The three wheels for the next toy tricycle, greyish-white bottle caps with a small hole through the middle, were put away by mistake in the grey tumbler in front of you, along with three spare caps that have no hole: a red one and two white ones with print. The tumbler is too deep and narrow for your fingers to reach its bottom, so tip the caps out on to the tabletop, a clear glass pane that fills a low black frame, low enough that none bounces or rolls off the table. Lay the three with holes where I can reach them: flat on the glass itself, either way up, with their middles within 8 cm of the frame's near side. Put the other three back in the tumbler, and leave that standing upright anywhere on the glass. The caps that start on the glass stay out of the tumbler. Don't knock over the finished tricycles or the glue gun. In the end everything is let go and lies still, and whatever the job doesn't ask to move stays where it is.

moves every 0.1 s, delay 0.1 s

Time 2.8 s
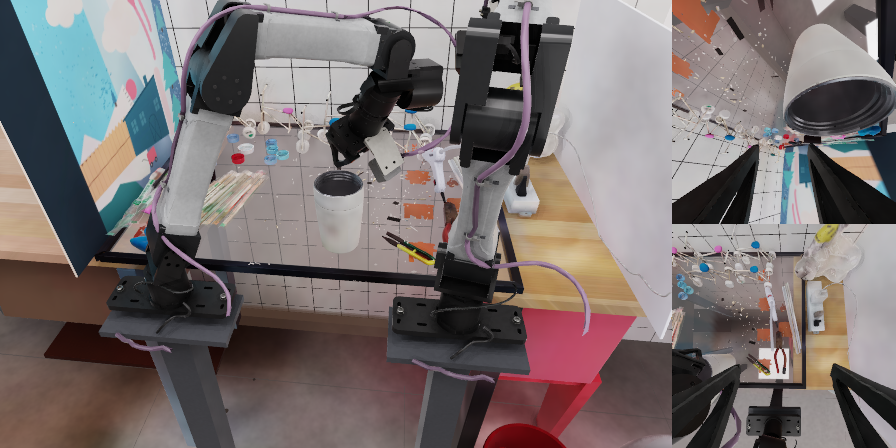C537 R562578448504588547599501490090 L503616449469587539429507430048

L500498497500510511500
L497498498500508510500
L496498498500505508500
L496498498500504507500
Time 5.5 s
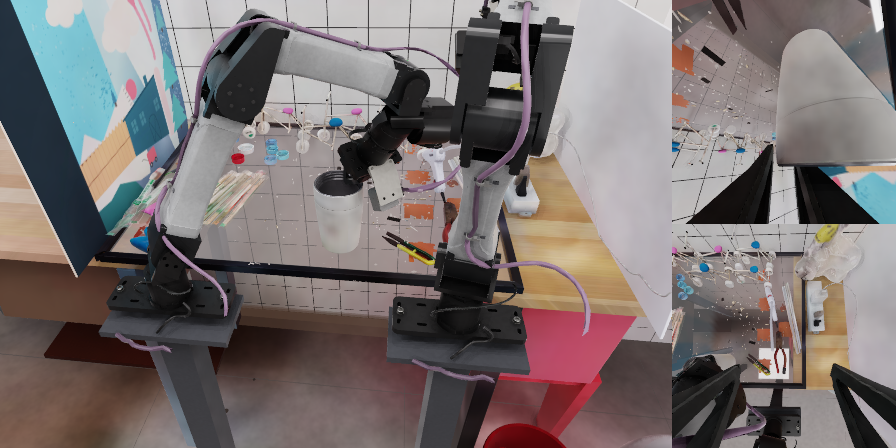C537 R562578448504588547599501490090 L504626447464583543420497440019

L500504499500499499481
L501502499500499499481
L501501499500500499492
L500501499500500499492
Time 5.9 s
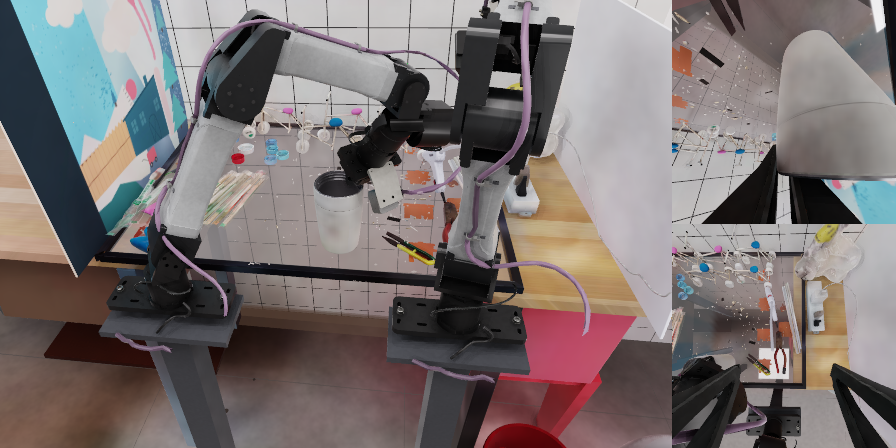C537 R562578448504588547599501490090 L504627447464583544420497440009

L500501499500500499492
hold
hold
hold
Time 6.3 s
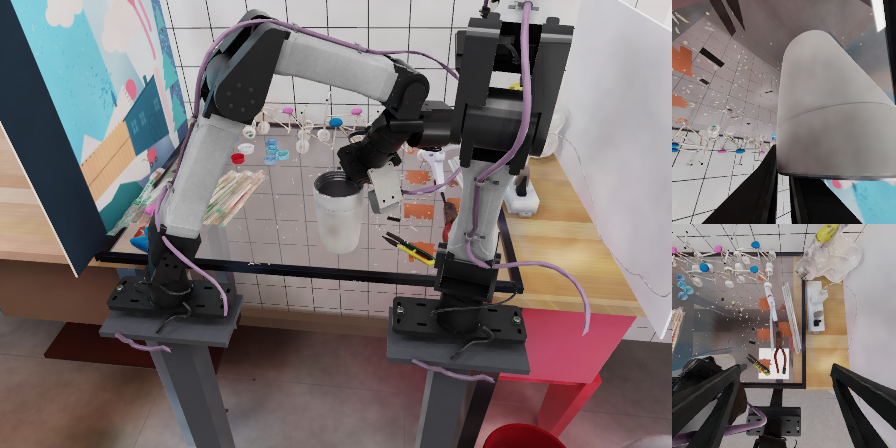C537 R562578448504588547599501490090 L504627447464582544420498440009

hold
L499492499496499497492
L498484499493499494492
L495476497487500491492
L493468496483500487492
L485461496478493482492
L477455496476487478492
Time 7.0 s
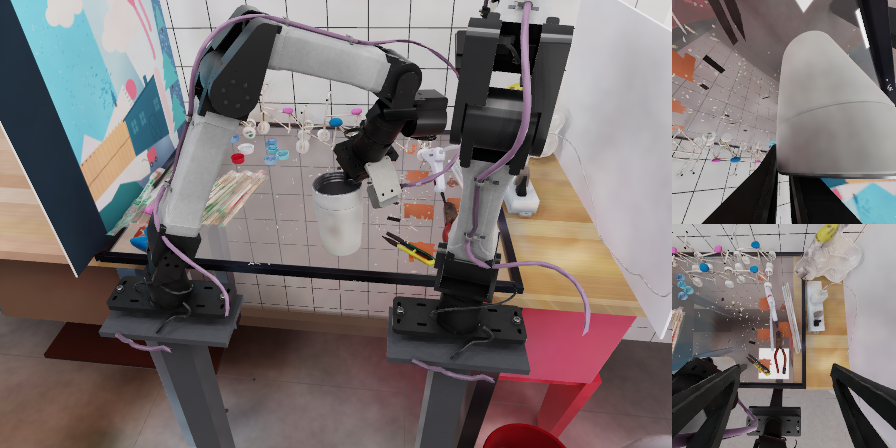C537 R562578448504588547599501490090 L503626446469589533422496437009

L465458494473473470492
L456464491471463465492
L452479486472457459492
L458491484475456455492
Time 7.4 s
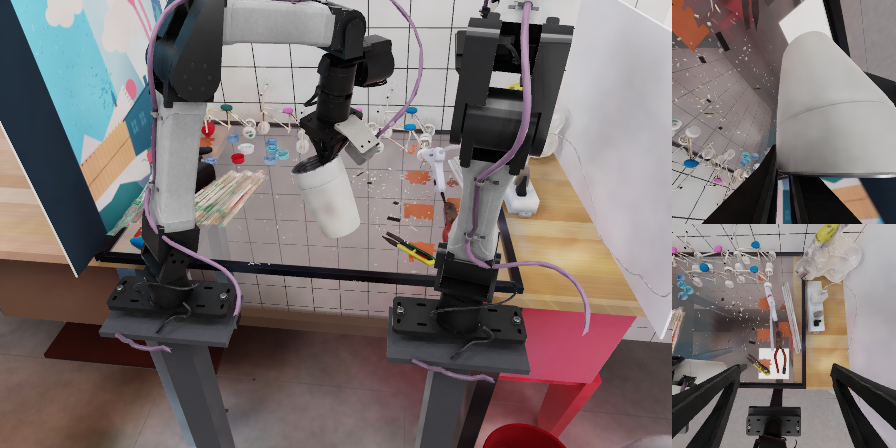C537 R562578448504588547599501490090 L489617448489599506446499416009

L471505484482460451492
L483510489489463448492
L491516496498467446492
L494516503504469446493
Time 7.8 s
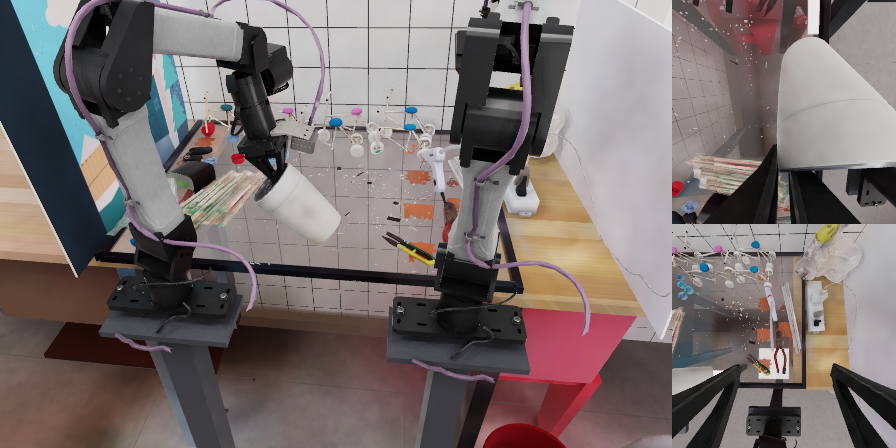C537 R562578448504588547599501490090 L470625441527596490492492401008

L502512509509476450493
L508506515513483455493
L517501521516493463493
L520500522516499470493
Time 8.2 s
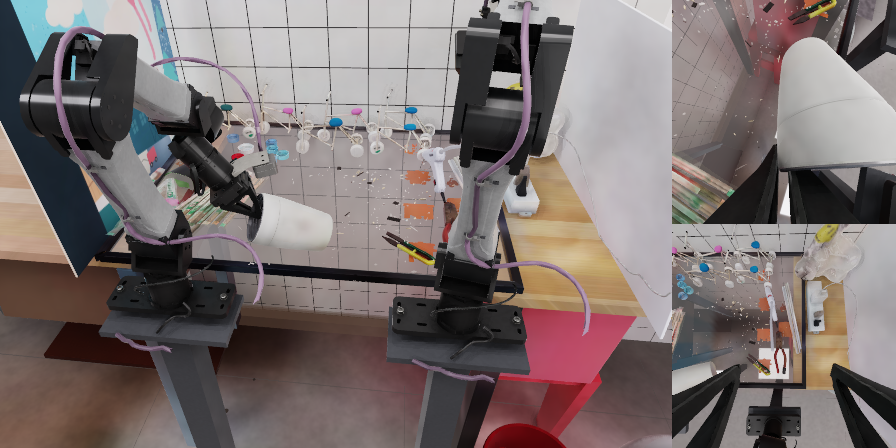C537 R562578448504588547599501490090 L463639436558581504523488403008

L521500521515503476493
L518503520514504479493
L513501517513504484493
L509500515512503489493
